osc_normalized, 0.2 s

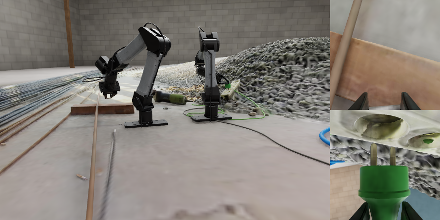R 299 -408 154, -27 -87 -40, 92 -35 15, 26. L 267 326 102, 68 12 -72, 18 -98 1, 27. Camera -1052 344 304, 95 -24 -21, -25 -97 -1

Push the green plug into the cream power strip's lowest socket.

[0.000, 0.000, 0.000, 0.000, 0.000, 0.000, 0.54, 0.056, -0.007, -0.012, -0.002, 0.011, -0.033, 0.54]
